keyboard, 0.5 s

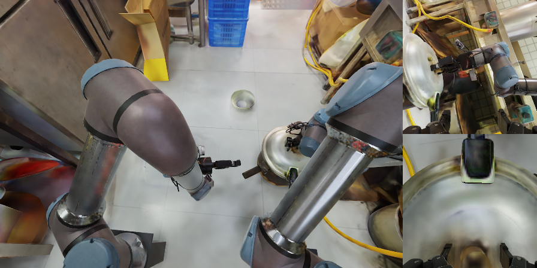R 456 920 405, 1 100 0, -97 1 24, 65. L 128 780 282, 100 2 6, 4 -96 -28, 66. Camera 1209, -3 87 49, 100 4 0

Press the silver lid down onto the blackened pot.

R> a1 r44 s1 L> x1
